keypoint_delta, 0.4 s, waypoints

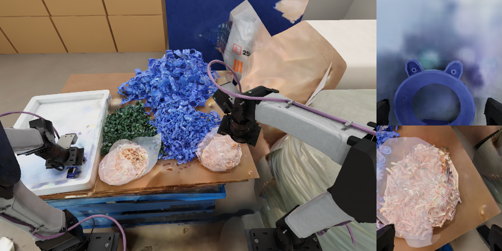R 173 519 416, 18 91 37, 90 0 -44, 74. L -467 661 394, -6 95 29, 99 2 13, 73. Camera 726, 0 75 67, 100 0 0

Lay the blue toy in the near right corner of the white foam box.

R499500500499501502506500496 L505405472503498506494497504
